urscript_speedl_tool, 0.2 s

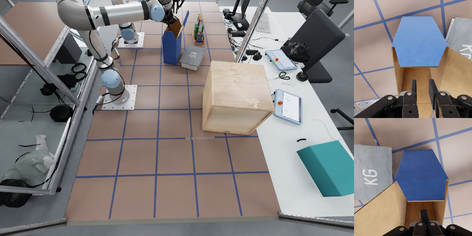R -47 638 1140, 9 93 36, -97 0 22, 0. L -3 637 1340, -8 93 -37, 98 0 -22, 21. Camera 993, 2 87 49, 100 -2 0

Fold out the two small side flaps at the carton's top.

speedl(in_tool([-0.010, 0.003, 0.029, 0.00, 0.00, 0.00]), a=5) # right
rq_move(255) # right
speedl(in_tool([-0.004, 0.002, 0.021, 0.00, 0.00, 0.00]), a=5) # left
rq_move(255) # left
